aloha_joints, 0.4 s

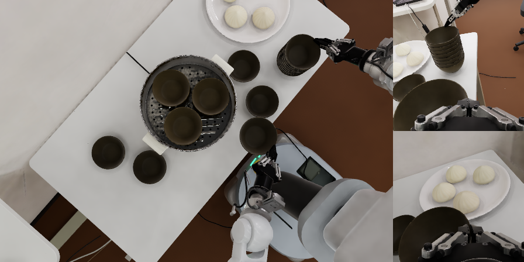R joints -45 0 -37 118 100 22 22, 437 -380 159, 82 2 -58, -14 -96 -24, 7. L joints 47 -30 20 -128 -17 20 27, 311 -15 201, 23 -78 -58, -97 -12 -23, 3. Camera 482 159 1201, 4 -5 -100, -73 -68 0
[0.827, -0.521, 0.351, -2.237, -0.296, 0.356, 0.470, 0.04, -0.784, 0.001, -0.646, 2.052, 1.739, 0.392, 0.391, 0.08]

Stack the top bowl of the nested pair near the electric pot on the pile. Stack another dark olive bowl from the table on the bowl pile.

[0.561, -0.912, 0.490, -2.082, -0.190, 0.559, 0.626, 0.00, -0.804, -0.094, -0.672, 2.119, 1.762, 0.439, 0.359, 0.31]
